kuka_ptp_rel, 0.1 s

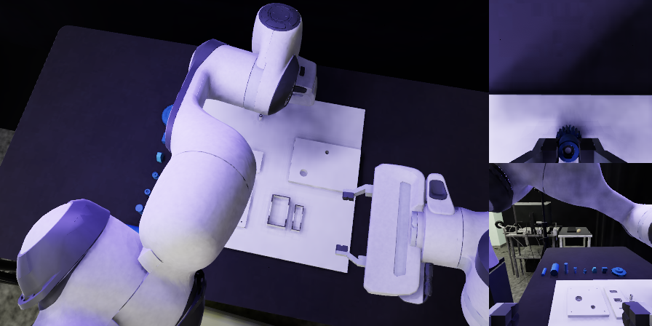R joints -94 63 78 -141 11 134 -67, 449 -185 210, -1 95 -31, 100 2 0, 77. L joints -38 76 36 -52 -40 118 37, 736 -10 32, 0 0 -100, 2 -100 0, 14. Camera 305 -50 807, 33 7 -94, 22 -98 0

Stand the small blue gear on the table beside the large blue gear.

R: GRIP(77.9)
L: PTP_REL {A1 -0.15, A2 -0.63, A3 0.11, A4 -0.43, A5 0.16, A6 -0.25, A7 0.04}
L: GRIP(0.0)
